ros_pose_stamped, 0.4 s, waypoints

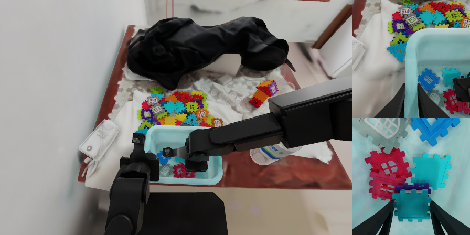R 361 -44 36, -1 0 -100, 100 -3 -1, 52. L 362 114 120, 70 -3 -71, -4 -100 0, 16. Base. Camera 216 25 609, 50 -1 -87, 0 -100 1
right_pose: {position: {x: 0.3612, y: -0.0438, z: 0.0359}, orientation: {x: -0.717, y: -0.698, z: 0.003, w: 0.005}}
right_gripper: {position: 0.0521}
left_pose: {position: {x: 0.3620, y: 0.1138, z: 0.1199}, orientation: {x: 0.924, y: -0.021, z: 0.381, w: 0.007}}
left_gripper: {position: 0.0162}
base: {forward: 0.0000, left: 0.0000, turn_left: 0.000}

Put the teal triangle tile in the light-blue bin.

right_pose: {position: {x: 0.3583, y: -0.0421, z: 0.0345}, orientation: {x: -0.717, y: -0.697, z: 0.004, w: 0.008}}
right_gripper: {position: 0.0494}
left_pose: {position: {x: 0.3620, y: 0.1139, z: 0.1199}, orientation: {x: 0.924, y: -0.020, z: 0.381, w: 0.008}}
left_gripper: {position: 0.0108}
